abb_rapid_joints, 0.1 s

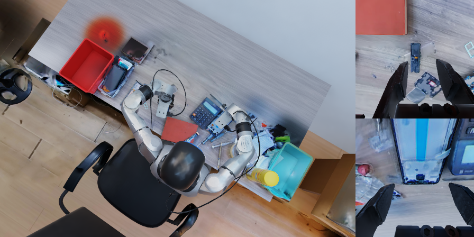R joints -85 -29 92 43 -19 -34 57, 348 -87 41, 14 -6 -99, 28 96 -2, 82. L joints -65 74 -74 12 9 -56 -74, 210 211 49, -22 -4 -98, -28 96 3, 40. Camera 40 35 1218, 13 8 -99, 52 -86 0
T_ROB_R: MoveAbsJ [-85.0,-28.6,91.5,43.5,-18.8,-34.3,56.7], vmax, fine, tool0;
T_ROB_R: g_MoveTo 82.2;
T_ROB_L: MoveAbsJ [-64.6,73.8,-73.9,11.7,8.9,-56.2,-73.8], vmax, fine, tool0;
T_ROB_L: g_MoveTo 39.9;

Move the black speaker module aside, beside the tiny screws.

T_ROB_R: MoveAbsJ [-86.5,-29.2,91.5,42.7,-20.3,-34.3,56.0], vmax, fine, tool0;
T_ROB_L: MoveAbsJ [-68.1,73.9,-76.5,11.4,10.7,-56.7,-70.8], vmax, fine, tool0;
T_ROB_L: g_MoveTo 39.6;
